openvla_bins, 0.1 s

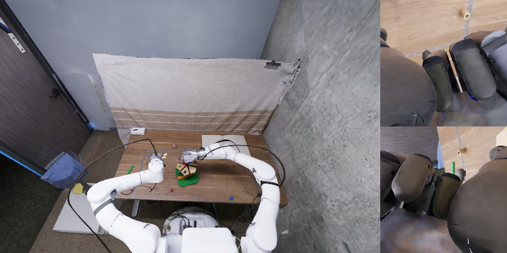R -49 238 1197, -37 17 91, 93 3 37, 42, tips -16 -141 237, -13 -188 237, 4 -138 136, 28 -137 128, 36 -151 114. L -220 282 1169, 1 73 69, -60 -54 59, 56, tips -61 137 223, -59 202 224, -24 140 124, -1 144 121, 16 150 113. Camera 1317, 1 -67 -74

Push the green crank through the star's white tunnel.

127 130 121 125 123 135 119 128 128 128 128 128 128 128 128 128 128 128 128 128 128 128 118 132 132 130 124 125 154 128 128 128 128 128 128 128 128 128 128 128 128 128 128 128
